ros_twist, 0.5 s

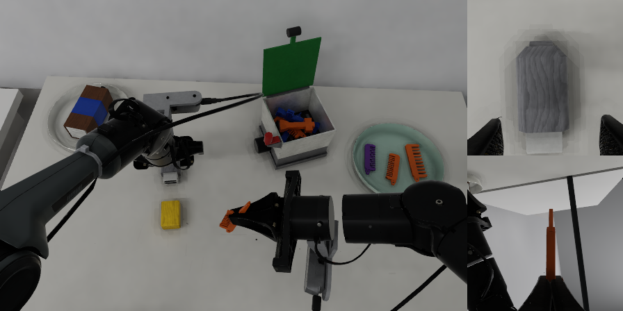R 277 36 199, 7 94 -35, -98 13 14, 4. L 433 183 69, 31 2 -95, 14 -99 2, 60. Camera 89 31 688, 50 4 -86, 7 -100 0

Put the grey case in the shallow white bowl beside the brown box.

right_twist: {linear: {x: 0.000, y: 0.000, z: 0.000}, angular: {x: 0.00, y: 0.00, z: 0.00}}
right_gripper: {position: 0.000}
left_twist: {linear: {x: -0.001, y: 0.001, z: 0.000}, angular: {x: 0.00, y: 0.00, z: 0.00}}
left_gripper: {position: 0.060}
